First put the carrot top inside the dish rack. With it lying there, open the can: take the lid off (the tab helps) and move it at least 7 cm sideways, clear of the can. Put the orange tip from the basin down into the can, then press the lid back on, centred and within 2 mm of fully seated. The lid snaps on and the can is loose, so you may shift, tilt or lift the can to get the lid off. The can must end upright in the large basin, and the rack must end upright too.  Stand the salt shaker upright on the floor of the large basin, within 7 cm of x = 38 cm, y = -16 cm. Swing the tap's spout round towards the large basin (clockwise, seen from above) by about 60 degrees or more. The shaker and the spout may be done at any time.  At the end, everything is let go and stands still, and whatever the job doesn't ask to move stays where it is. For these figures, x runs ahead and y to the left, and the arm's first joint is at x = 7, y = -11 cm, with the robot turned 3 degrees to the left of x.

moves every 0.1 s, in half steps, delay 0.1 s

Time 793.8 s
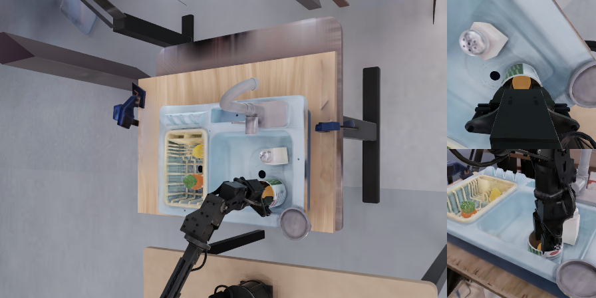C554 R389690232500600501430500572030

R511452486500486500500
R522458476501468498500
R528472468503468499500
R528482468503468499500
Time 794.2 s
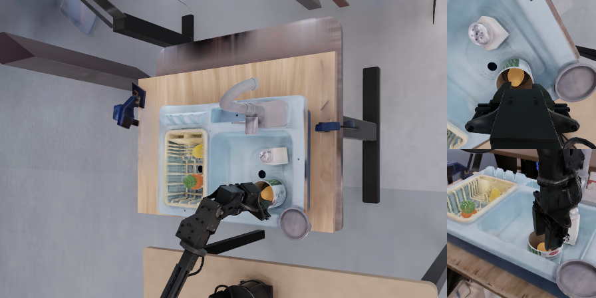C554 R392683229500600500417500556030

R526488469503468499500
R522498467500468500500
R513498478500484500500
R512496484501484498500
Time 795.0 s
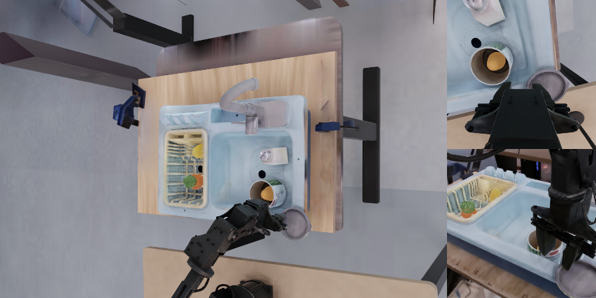C554 R399683222500600499402500520030

R508500486501478498500
R509500489501480498500
R506502490503478499500
R505500491503486499500
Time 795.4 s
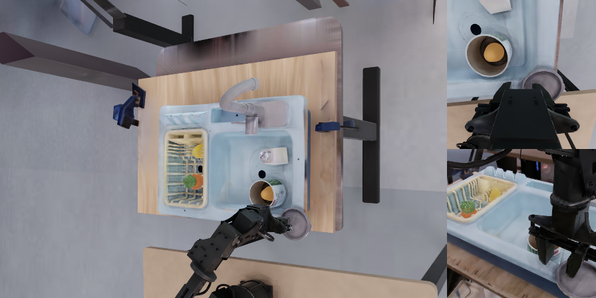C554 R400684219500600499400500502030

R500498496
R500496500
R498496499
R500496500
R498496499
R498496499
R497494501
R497496501
R498496499
R497496501
R498496499
R498496499
R499496502
R496498500503502499494
R493502500503502499494
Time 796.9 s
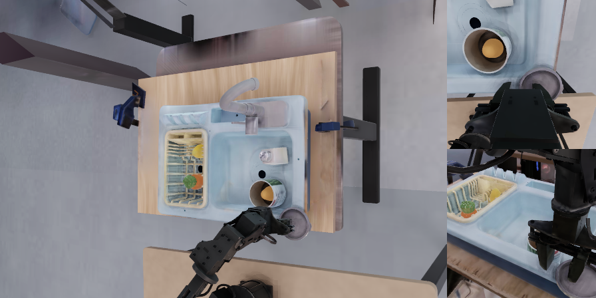C554 R401685219500600499400500501028

R493506500503500499489
R493506503503500499489
R495500501503502499489
R496498500502502501491
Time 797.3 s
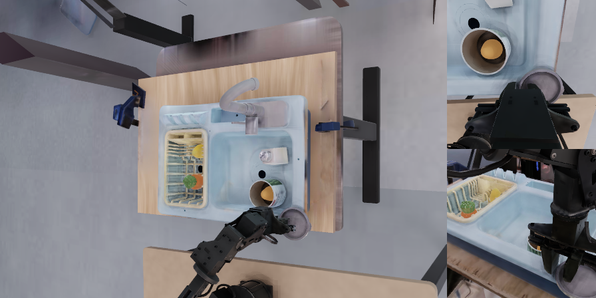C554 R401686219501600500400501501013

R496498500502500501493
R497498498500502500495
R496498500500502500495
R497498498500502500495
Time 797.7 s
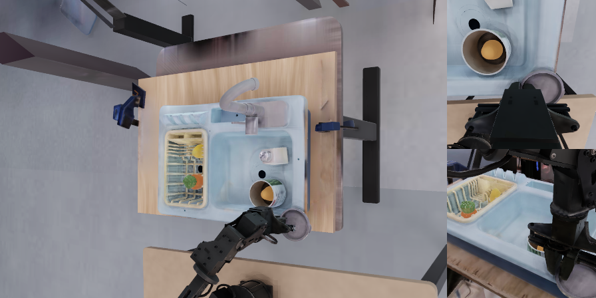C554 R401686219501600500400501501006

R489478503500502500495
R483460509500500500504
R467456520
R455460532
R443474536
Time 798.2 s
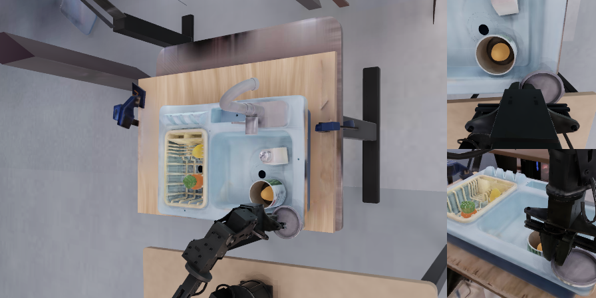C554 R396680222500600500400500503006

R443484536
R461492523
R466496517
R468502518
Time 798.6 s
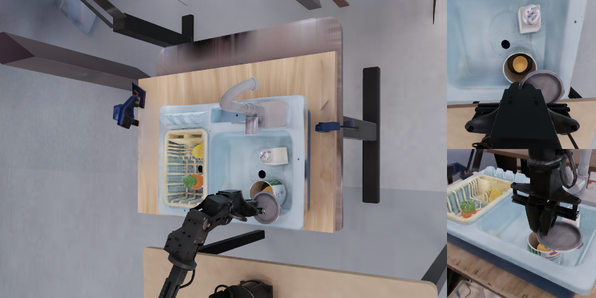C554 R388678228500600502400500503006

R469504516
R475502515
R481500512
R486504508
